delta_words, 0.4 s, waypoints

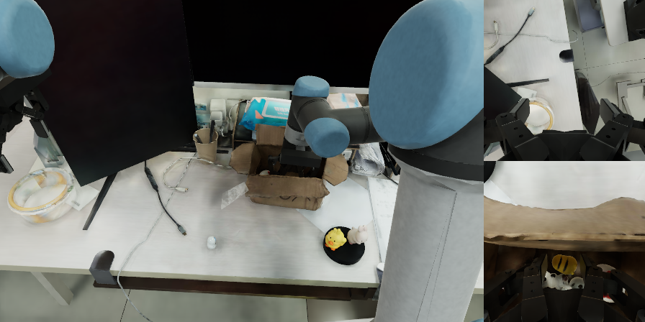R 126 661 598, -9 99 -9, -99 -8 9, 42. L -370 374 418, -1 100 0, -23 0 -97, 85. Camera 720, 0 69 72, 100 0 0

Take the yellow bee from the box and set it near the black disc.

R left 3 down 24 near 2 tipaway 1 open 1 L open 1
